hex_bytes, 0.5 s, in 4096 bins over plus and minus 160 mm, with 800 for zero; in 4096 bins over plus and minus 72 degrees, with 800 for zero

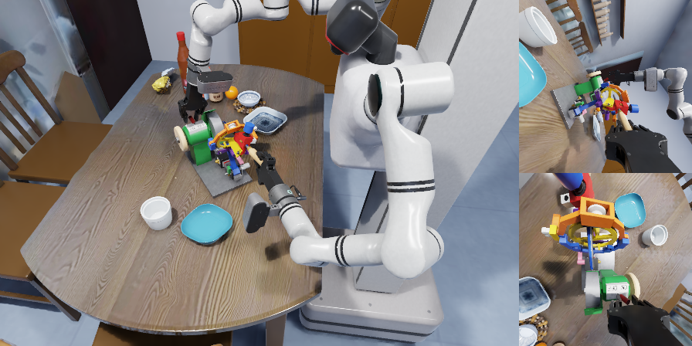R -224 606 853, -27 96 4, -83 -21 -52, 31. L -8 612 661, -35 4 93, 25 -96 13, 21. Camera 807, -1 71 70, 100 1 0

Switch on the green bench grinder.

80080080080080080089C84F72F70C6FE7B46EAFFF
